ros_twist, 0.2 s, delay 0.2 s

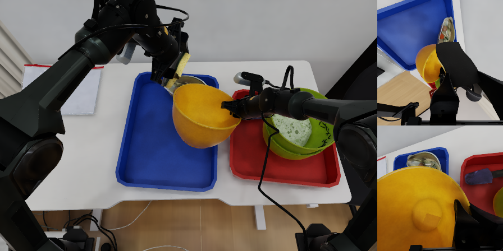R 399 -137 171, 40 25 -88, -4 -96 -29, 8. L 412 36 383, 29 -32 -90, 84 -36 40, 55. Camera 7 17 849, 45 -1 -89, -1 -100 0

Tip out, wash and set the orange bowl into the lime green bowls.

right_twist: {linear: {x: -0.012, y: -0.035, z: 0.008}, angular: {x: -0.22, y: -0.43, z: 0.25}}
right_gripper: {position: 0.000}
left_twist: {linear: {x: -0.074, y: -0.152, z: -0.020}, angular: {x: -0.24, y: 0.28, z: 0.07}}
left_gripper: {position: 0.018}
